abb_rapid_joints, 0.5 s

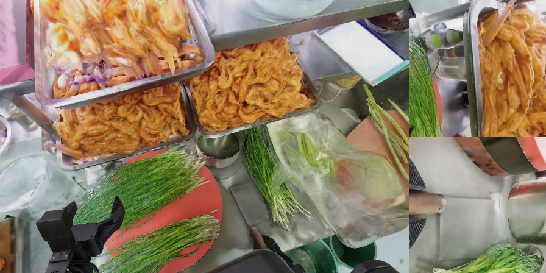R joints 42 -11 9 -70 -8 -42 3, 162 -217 24, 88 15 -45, 13 -99 -7, 32. L joints 24 21 18 -159 53 71 23, 378 218 338, 81 -15 -57, -17 -99 2, 103. Camera 145 -2 1029, 42 -13 -90, -29 -96 0
T_ROB_R: MoveAbsJ [42.3,-10.8,9.2,-70.5,-8.5,-42.3,2.6], vmax, fine, tool0;
T_ROB_R: g_MoveTo 32.0;
T_ROB_L: MoveAbsJ [24.1,21.4,18.3,-159.5,52.8,71.0,22.9], vmax, fine, tool0;
T_ROB_L: g_MoveTo 103.0;

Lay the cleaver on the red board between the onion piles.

T_ROB_R: MoveAbsJ [51.9,-27.9,12.0,-92.6,-57.5,-23.3,36.6], vmax, fine, tool0;
T_ROB_R: g_MoveTo 0.0;
